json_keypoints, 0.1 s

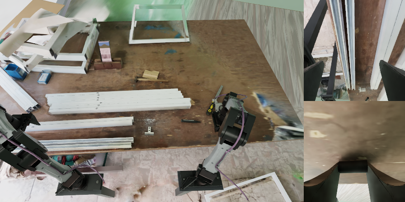R 270 -470 13, -3 0 -100, 2 -100 0, 39. L 213 523 178, 2 1 -100, 100 1 2, 85. Camera -120 -45 978, 53 -2 -85, -3 -100 1
{"right": {"points": [272.9, -470.1, 133.1, 269.0, -440.7, 13.1, 270.3, -499.9, 13.2]}, "left": {"points": [211.3, 522.0, 297.6, 265.9, 523.1, 178.4, 160.5, 522.4, 176.8]}}

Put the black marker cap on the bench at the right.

{"right": {"points": [273.7, -469.6, 133.2, 270.9, -431.0, 13.5, 272.6, -506.7, 13.0]}, "left": {"points": [211.2, 521.9, 297.8, 266.4, 523.0, 178.6, 159.8, 522.3, 176.9]}}
